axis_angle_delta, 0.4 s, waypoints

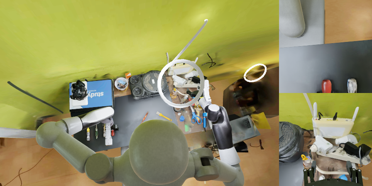R 458 -332 212, 81 14 -57, 16 -99 -2, 69. L 242 246 22, -23 -1 -97, -6 100 0, 30. Camera 33 40 1360, 34 0 -94, -6 -100 -2

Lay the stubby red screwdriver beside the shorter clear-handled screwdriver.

right position: 0.0 0.0 0.0; rotation: -0.96 0.22 0.18 0.1
left position: -0.1 0.0 1.1; gripper: 3.4
